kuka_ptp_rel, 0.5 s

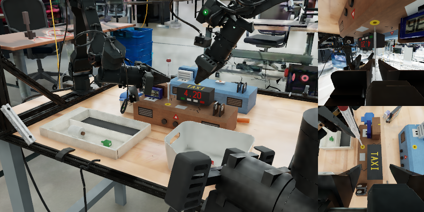R joints 5 92 70 -38 2 5, -20 -65 160, 1 49 -87, 100 -1 0, 68. L joints -31 110 56 20 -73 148, -74 35 157, 68 -71 -18, 72 69 2, 12. Camera -844 -372 426, 81 45 -38, 49 -87 -1

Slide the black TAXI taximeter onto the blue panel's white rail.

R: PTP_REL {A1 -0.49, A2 1.70, A3 -3.80, A4 5.88, A5 -0.58, A6 -0.18}
R: GRIP(66.1)
L: PTP_REL {A1 0.00, A2 0.48, A3 -0.44, A4 0.88, A5 -0.08, A6 -0.40}
L: GRIP(0.0)
